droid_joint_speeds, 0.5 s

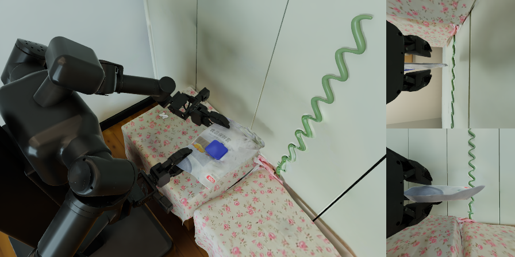R joints 48 -5 23 -124 -83 -25 21, 313 -158 217, 100 -5 0, 0 0 -100, 48. L joints -48 9 -59 -41 112 43 -31, 508 -155 198, 25 -97 0, 0 0 100, 41. Camera -26 -575 1174, 37 43 -82, 76 -65 0

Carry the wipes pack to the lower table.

[0.04, -0.10, -0.10, -0.04, -0.13, 0.03, 0.04, 0.93, 0.08, 0.17, 0.03, -0.21, 0.04, 0.02, 0.04, 0.49]
